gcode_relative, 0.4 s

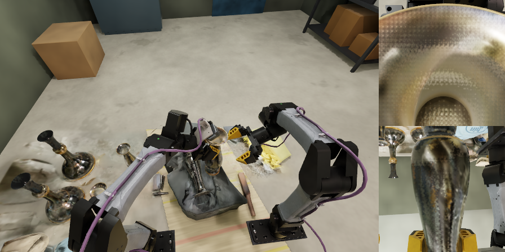R 259 -118 538, -10 88 -47, -99 -10 3, 93. L 254 -35 578, 9 -89 -45, -99 -11 2, 45. Camera -86 77 1118, 64 -4 -77, -10 -99 -3

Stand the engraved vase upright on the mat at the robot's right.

T1 G91 G1 X-0.1 Y-0.1 Z0.0
T2 G91 G1 X0.4 Y-0.1 Z-0.3 A0.1 B0.2 C0.0 S0.0
